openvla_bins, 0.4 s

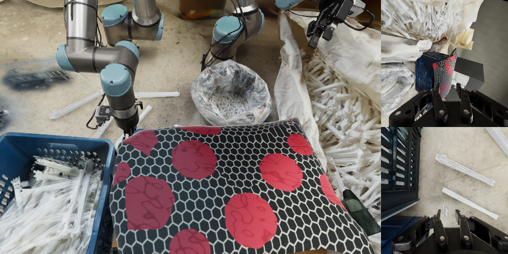R -205 41 886, -4 54 84, 0 -84 54, 43. L 354 -238 678, -40 90 -18, 22 -10 -97, 49. Camera 842, 6 -54 -84

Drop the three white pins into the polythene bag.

128 127 128 128 128 128 127 128 128 128 128 128 128 141
